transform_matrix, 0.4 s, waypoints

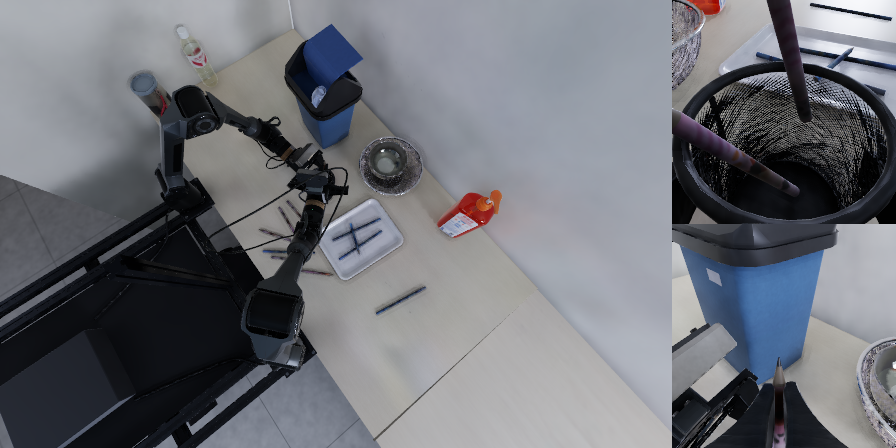R 386 46 184, 70 65 -28, 68 -73 2, 7. L 373 64 67, 23 -88 -41, -97 -26 0, 86. Camera 191 -265 911, 16 21 -97, 79 -61 0
right matrix: 0.187 0.685 0.704 0.386 0.205 -0.728 0.654 0.046 0.961 0.022 -0.277 0.184; gripper: 0.007
left matrix: 0.108 -0.967 0.231 0.373 -0.398 -0.256 -0.881 0.064 0.911 0.003 -0.413 0.067; gripper: 0.086

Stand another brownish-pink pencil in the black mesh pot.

right matrix: 0.179 0.692 0.699 0.384 0.182 -0.722 0.668 0.053 0.967 0.007 -0.255 0.148; gripper: 0.000
left matrix: 0.108 -0.967 0.232 0.373 -0.398 -0.256 -0.881 0.063 0.911 0.003 -0.412 0.067; gripper: 0.070
